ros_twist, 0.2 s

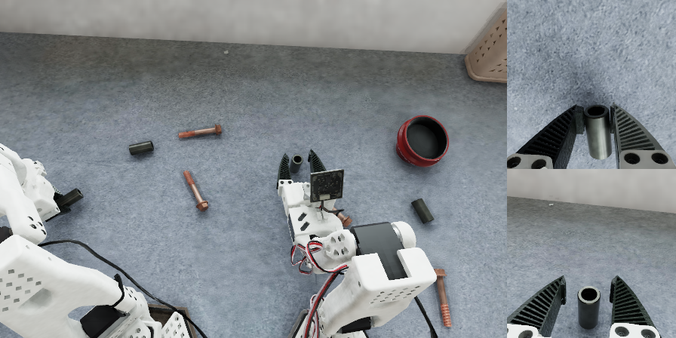R 241 -81 44, 95 16 -28, 17 -99 0, 26. L 167 283 25, 0 0 -100, 79 61 0, 17. Camera 42 -2 451, 41 -1 -91, 3 -100 2

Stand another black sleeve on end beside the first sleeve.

right_twist: {linear: {x: 0.008, y: -0.041, z: 0.108}, angular: {x: -0.19, y: 0.30, z: -0.03}}
right_gripper: {position: 0.026}
left_twist: {linear: {x: 0.045, y: -0.048, z: 0.039}, angular: {x: 0.21, y: -0.21, z: -0.53}}
left_gripper: {position: 0.000}
